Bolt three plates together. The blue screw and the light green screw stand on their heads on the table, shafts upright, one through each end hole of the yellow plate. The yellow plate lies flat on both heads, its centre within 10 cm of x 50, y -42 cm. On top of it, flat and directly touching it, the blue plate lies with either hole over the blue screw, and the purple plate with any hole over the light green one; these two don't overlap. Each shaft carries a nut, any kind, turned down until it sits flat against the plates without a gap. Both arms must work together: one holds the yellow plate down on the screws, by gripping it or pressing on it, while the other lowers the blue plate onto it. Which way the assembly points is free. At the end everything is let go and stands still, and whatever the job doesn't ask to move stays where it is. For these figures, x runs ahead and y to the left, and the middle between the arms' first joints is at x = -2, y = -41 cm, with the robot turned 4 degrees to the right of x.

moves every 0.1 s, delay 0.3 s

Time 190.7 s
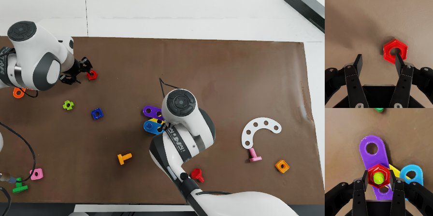C581 R514685267501600500449501414044e572573173 L414686314499600500574500567059e399587199

R500501496500499501524
R499497498500499501511
R498494499
R499493500
R499493500
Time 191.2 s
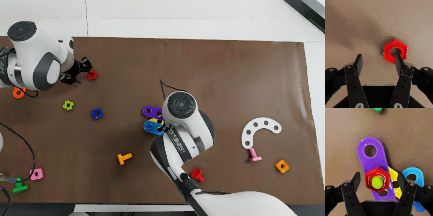C581 R514687266501600500449501414074e572573172 L414686314499600500574500567059e399587199

R500494500
R500496500
R501498499
hold
R502500500
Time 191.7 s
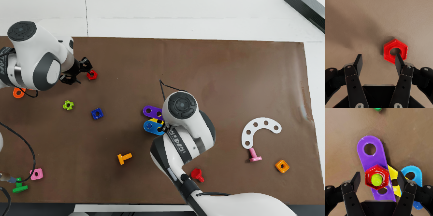C581 R513686266500600501449501414074e572572172 L414686314499600500574500567059e399587199

R501499501
R501499502499477499500
R500499502499455499500
R500499502500439500500
R500499503500432500500
